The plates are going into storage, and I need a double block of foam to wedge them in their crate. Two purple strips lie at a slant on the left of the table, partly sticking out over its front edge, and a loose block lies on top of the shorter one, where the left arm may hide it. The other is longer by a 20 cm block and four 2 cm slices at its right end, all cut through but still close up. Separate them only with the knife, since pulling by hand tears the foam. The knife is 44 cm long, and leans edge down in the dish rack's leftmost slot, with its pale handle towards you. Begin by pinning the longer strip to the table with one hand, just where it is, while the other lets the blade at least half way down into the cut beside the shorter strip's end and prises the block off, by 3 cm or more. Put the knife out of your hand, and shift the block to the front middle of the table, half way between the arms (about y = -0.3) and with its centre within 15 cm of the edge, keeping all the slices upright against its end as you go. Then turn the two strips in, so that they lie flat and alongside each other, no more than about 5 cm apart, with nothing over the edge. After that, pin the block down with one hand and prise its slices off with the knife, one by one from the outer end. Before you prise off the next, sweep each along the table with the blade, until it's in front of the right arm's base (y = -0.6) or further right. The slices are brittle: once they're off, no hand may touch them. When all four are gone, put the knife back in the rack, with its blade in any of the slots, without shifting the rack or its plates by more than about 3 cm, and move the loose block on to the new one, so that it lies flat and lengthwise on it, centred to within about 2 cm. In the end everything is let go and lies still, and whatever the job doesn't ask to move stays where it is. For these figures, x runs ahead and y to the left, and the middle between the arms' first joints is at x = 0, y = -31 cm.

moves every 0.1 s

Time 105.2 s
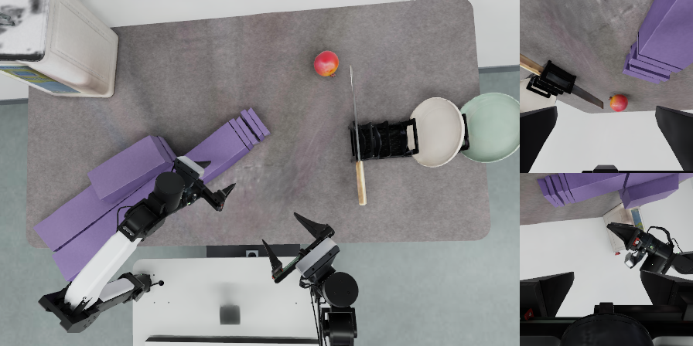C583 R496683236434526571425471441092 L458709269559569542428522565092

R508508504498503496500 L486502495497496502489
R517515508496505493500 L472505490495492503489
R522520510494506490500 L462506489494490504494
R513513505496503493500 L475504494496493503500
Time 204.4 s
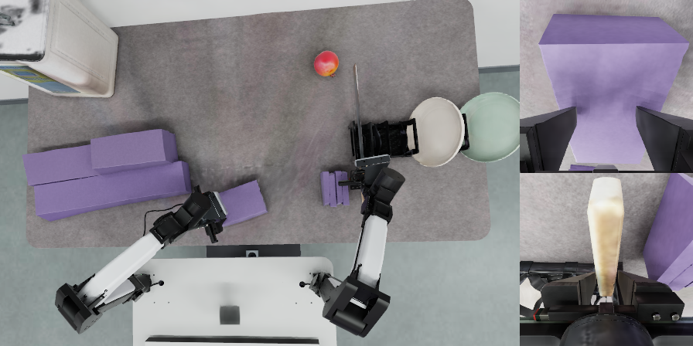C583 R559754275499583556400502494031 L449748243536592511468501595054

R499506494 L498502498
R498507494497500500500 L498502498
R498507493496500500500 L498502498
R499489485497500500500 L498478499
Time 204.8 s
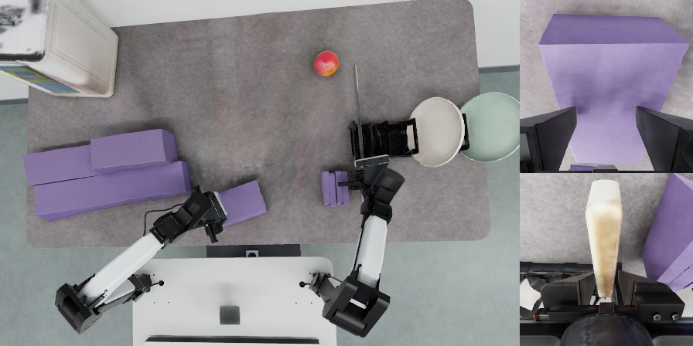C583 R558753274498583555400502494031 L449747243535593511468501595054

R500470477 L498453499
R488459482 L495437501
R474459490 L493432503502501498500
R468468497 L480454506502501499500
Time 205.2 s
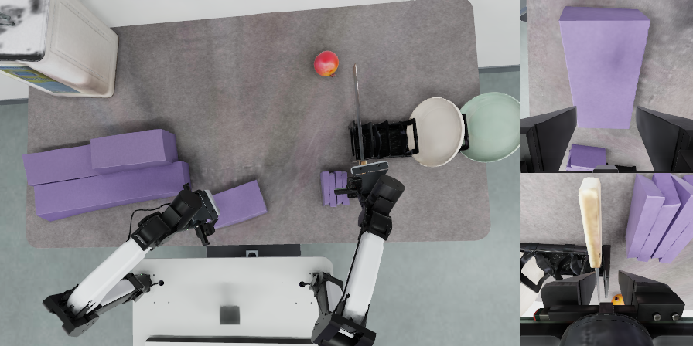C583 R552738270498583556400504492031 L446728244533594511467500595054

R470478501497502501500 L471472509503502499500
R471482503498502501500 L468480512504503499500
R481487502 L481483508504504497500
R481486503 L481488509504504497500
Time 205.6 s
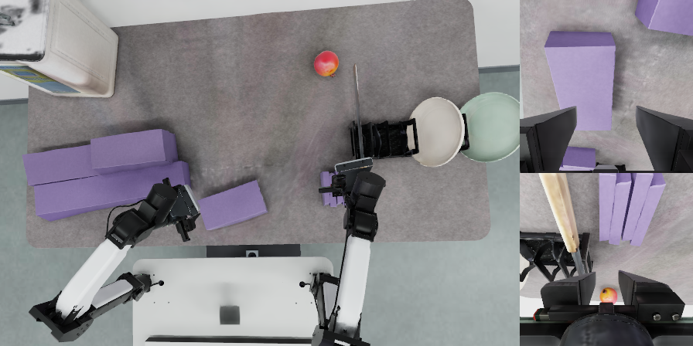C583 R542731271497584555400502492031 L434723248532594514468497595054

R476484506499501499500 L476490512505504497500
R470481507500499499500 L469491515506504497500
R480487504 L480491510505504497500
R480491504501497500500 L480491510505505497500
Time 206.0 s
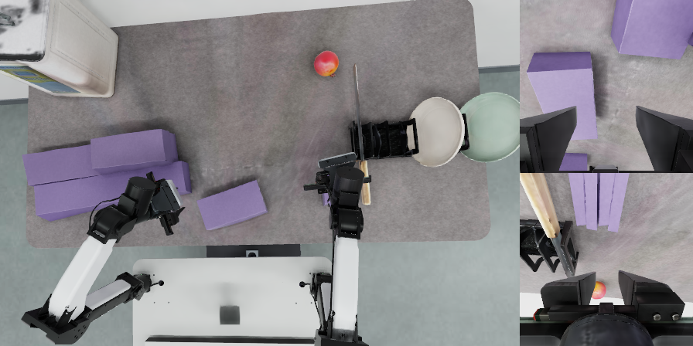C583 R531726273496584555401503488031 L423723253531593517470493595054

R474492506502494499500 L476491512505505497500
R467490509503491499500 L469490515506504497500
R478492507503494499500 L480491509505504497500
R482495507503493499505 L480491509505504497500
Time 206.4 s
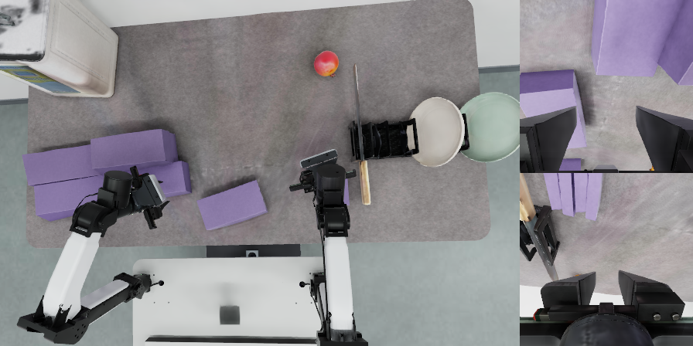C583 R521724275490582556403503478032 L412723257532593520472489595054

R479497507503491499505 L476491512506505497500
R473497509504488500500 L469491515507504498500
R480496507504491500500 L481491510506504498500
R481496507504491500500 L481491510505505498500
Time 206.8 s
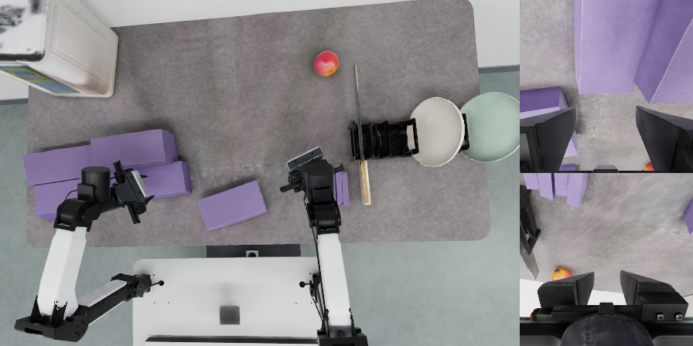C583 R512724277483581557406504466035 L401723262531592523474485595054

R478496508504489499500 L476491513506505497500
R473497509504487500500 L469491516507504498500
R480497507504490500500 L481490511506504498500
R481496506504491500500 L481490512506504498500
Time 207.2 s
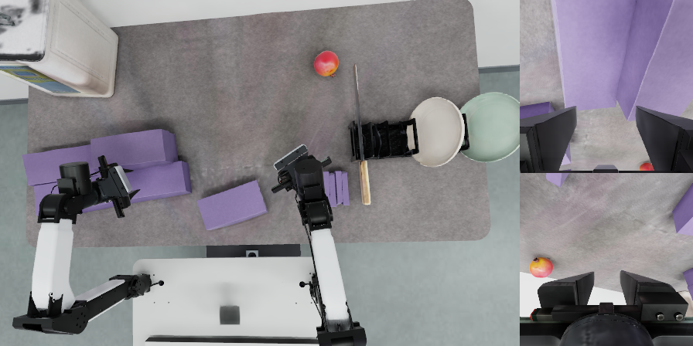C583 R504724279475579556412506453035 L390723266532591525476482595054

R477496507504489499500 L476490514506504497500
R472497508504487500500 L469491516507504498500
R480497507503490500500 L481491511506504498500
R481496507504491500506 L481490511507505498500
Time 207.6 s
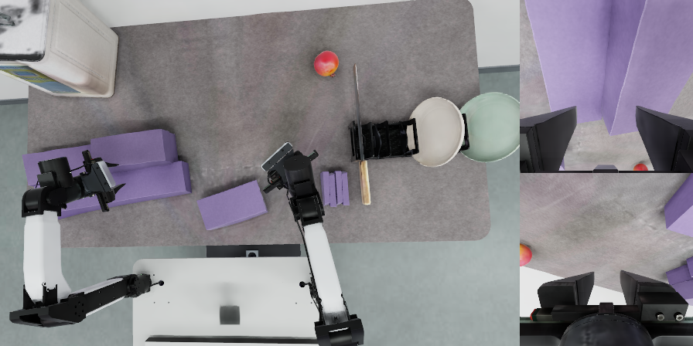C583 R496724281468577555419508441037 L378723271532590528478478595054

R477496507504489500506 L476490514507505498500
R472497508504487500500 L469491517507504499500
R479497506504490500500 L480491512506504499500
R480496506504490500500 L480490511506504498500
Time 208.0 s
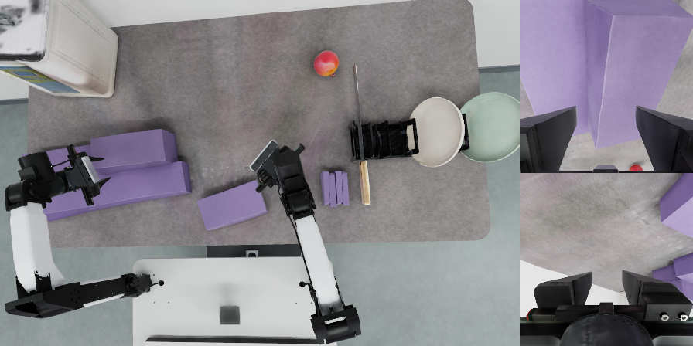C583 R487724283461576552428510431041 L367722276533589531481474595054

R476496507504489500500 L476490514507504498500
R472496508504487500500 L469491516507503499500
R480498505503490500500 L480491512506503499500
R480497505504490500505 L481491511506504499500
